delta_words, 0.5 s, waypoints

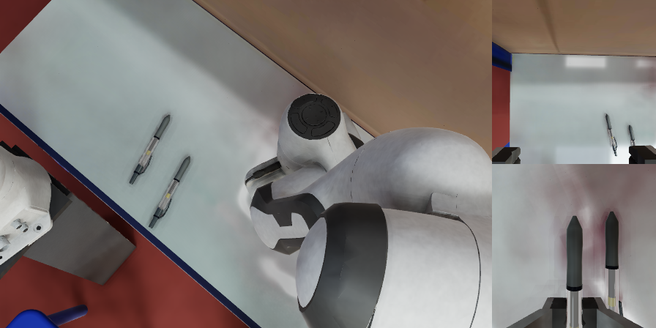R 95 1030 277, 2 100 0, 90 -2 43, 10. L -204 751 505, 1 100 1, 78 0 -62, 78. Camera 1063, 0 96 27, 100 0 0

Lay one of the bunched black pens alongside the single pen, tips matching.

R left 4 down 21 away 8 tipleft 2 open 13
